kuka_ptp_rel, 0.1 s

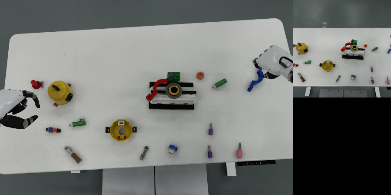R joints 63 -46 12 54 -120 3 26, 517 -372 115, -4 15 -99, 87 49 4, 29, tips -42 125 188, -45 173 205, -49 122 151, -69 128 142, -89 134 133. L joints -110 92 37 -99 64 -24 -14, 349 346 220, -1 -65 -76, 99 -12 9, 22, tips 37 99 198, 41 157 210, 44 111 155, 65 115 148, 87 119 142. Camera 158 27 959, 30 0 -95, 0 -100 0

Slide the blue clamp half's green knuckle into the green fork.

R: PTP_REL {A1 -0.46, A2 0.45, A3 -0.28, A4 -0.88, A5 -0.48, A6 -1.02, A7 0.05}
R: GRIP(34.3)
L: GRIP(25.0)
